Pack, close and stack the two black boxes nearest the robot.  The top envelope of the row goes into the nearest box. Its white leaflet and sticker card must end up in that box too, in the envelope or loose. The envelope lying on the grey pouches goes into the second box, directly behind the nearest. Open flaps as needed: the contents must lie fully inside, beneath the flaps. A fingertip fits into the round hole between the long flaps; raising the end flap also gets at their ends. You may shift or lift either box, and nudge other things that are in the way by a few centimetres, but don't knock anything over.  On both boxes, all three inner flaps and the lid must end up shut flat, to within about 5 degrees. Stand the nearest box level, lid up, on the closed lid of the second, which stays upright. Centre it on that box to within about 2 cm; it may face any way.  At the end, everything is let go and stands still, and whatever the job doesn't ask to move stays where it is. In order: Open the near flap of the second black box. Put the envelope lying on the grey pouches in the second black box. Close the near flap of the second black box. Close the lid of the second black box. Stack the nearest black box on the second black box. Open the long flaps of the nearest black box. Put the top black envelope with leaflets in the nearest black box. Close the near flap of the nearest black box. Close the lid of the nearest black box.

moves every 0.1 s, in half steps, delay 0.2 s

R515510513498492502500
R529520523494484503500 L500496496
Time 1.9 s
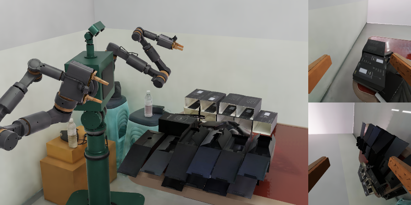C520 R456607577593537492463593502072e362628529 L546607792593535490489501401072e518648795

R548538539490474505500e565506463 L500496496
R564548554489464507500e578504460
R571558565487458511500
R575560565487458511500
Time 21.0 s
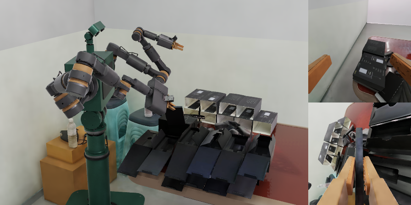C520 R523648630573555541488569428009e443577536 L547607792593535490489501401072e518649795

R461548452524518500493
R472536467516512500493
R486516485508506499493
R497508494
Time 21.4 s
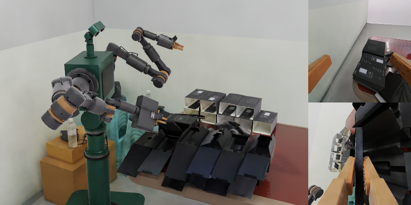C520 R515657621579545541482581445009e435597522 L547607792593535490489501401072e518649795

hold
hold
hold
hold
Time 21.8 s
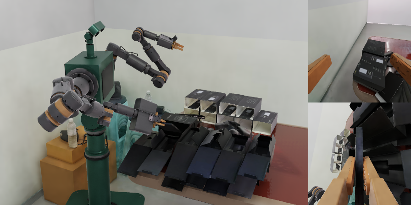C520 R515658620579546540480582446009e434599521 L547607792593535490489501401072e518649795

R498522498502498500493
R496544498504498502492
R496564496506500501493
R496570500508500501493
R501564508506500501493
R504552518508498497493
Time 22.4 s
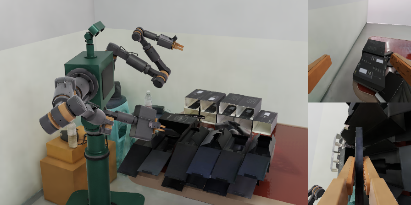C520 R514669620579543543481584450009e438604521 L547607792593535490489501401072e518649795

R507534525508498497493
R509526529508500497493
R506528521494498503514
R501536512481498508506
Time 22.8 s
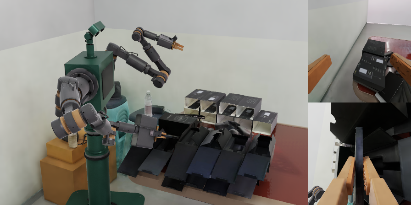C520 R517675624581538545484588456009e448610524 L547607792593535490489501401072e518649795

R503532508479500508515
R499534510477500510511
R501532512473498511520e563478548
R501530514471498511514e570472557
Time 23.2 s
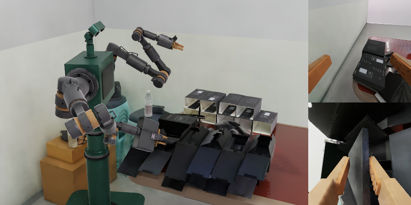C520 R517684625577551538477578442028e458610530 L547607792593535490489501401072e518649795

R500508504477498506517
R496490496482498506510
R495478486486500505512
R495470488492500503508
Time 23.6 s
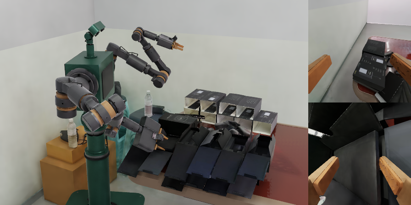C520 R517687625573562528472565429053e466604537 L547607792593535490489501401072e518649795

R499454494492500503513
R504442502490500503510
R507458509486486497506
R507482509481474494500
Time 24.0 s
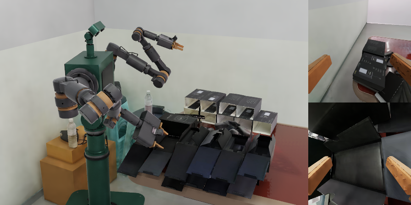C520 R516681624571566524470559425068e464597537 L547607792593535490489501401072e518649795

R506494503473460493500
R506496503467448489500
R510496501465444488500
R508498503463442488500
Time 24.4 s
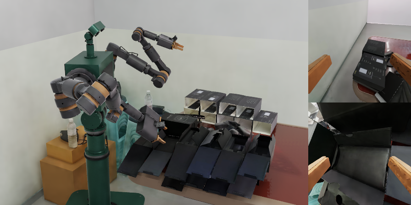C520 R517677627566568532499543410072e459586539 L547607792593535490489501401072e518649795

R510498503462442486500
R511500505462442486500
R513502505463442488500
R513504505463442488500
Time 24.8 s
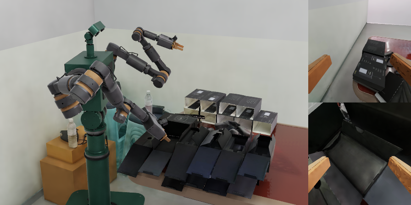C520 R518677628556572540544515411072e455576543 L547607792593535490489501401072e518649795

R511502505462442486500
R511504505463440488500
R511504505467448489500
R508502503471458489500
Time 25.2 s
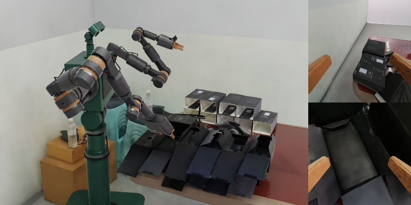C520 R519678629544579542579488440072e456567552 L547607792593535490489501401072e518649795

R504500504479470492500
R506500503487480495500
R504500502494490499500
hold
